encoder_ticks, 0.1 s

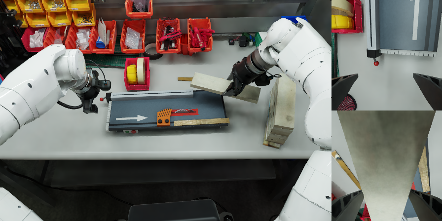R joints 44 -64 -75 -59 -88 -11 -66, 569 -217 161, 21 40 -89, -92 39 -4, 61. L joints -48 -52 52 -83 -43 21 -57, 563 250 151, 35 -2 -94, -94 3 -35, 81. Camera -19 0 874, 57 0 -82, -5 -100 -4
2552,1322,1190,1376,1043,1928,1292,61,1500,1456,2639,1107,1554,2292,1404,81

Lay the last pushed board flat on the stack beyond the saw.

2622,1358,1160,1295,1068,1851,1355,21,1500,1456,2639,1107,1554,2292,1404,81
